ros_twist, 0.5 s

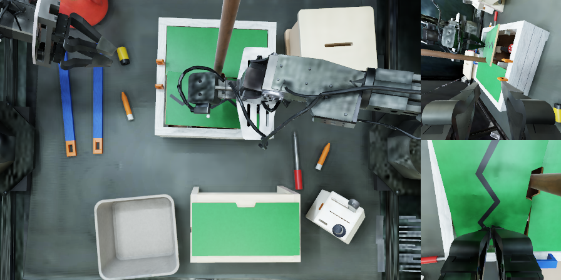R 90 -88 109, 1 4 -100, 100 -2 1, 0. L 154 162 190, -12 -89 -44, -19 46 -87, 29. Camera -2 3 701, 3 -3 -100, 0 -100 3

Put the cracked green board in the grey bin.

right_twist: {linear: {x: 0.000, y: 0.000, z: 0.000}, angular: {x: 0.00, y: 0.00, z: 0.00}}
right_gripper: {position: 0.000}
left_twist: {linear: {x: -0.050, y: -0.050, z: -0.033}, angular: {x: -0.21, y: -0.19, z: -0.25}}
left_gripper: {position: 0.030}
